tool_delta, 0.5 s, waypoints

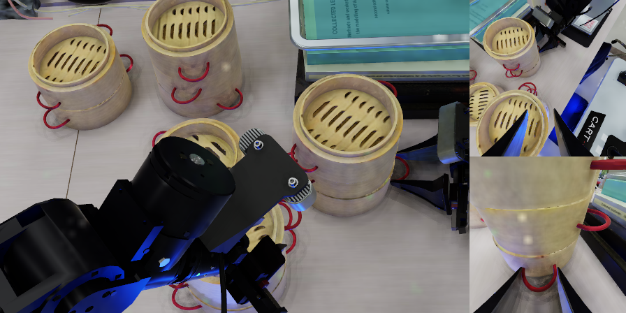R 162 702 380, -94 28 21, 22 2 98, 41. L -20 528 220, 53 76 38, 58 0 -82, 36. Camera 725, -8 86 51, 100 9 0

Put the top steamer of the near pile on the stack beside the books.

R500500500500500500492 L460506478501498499501
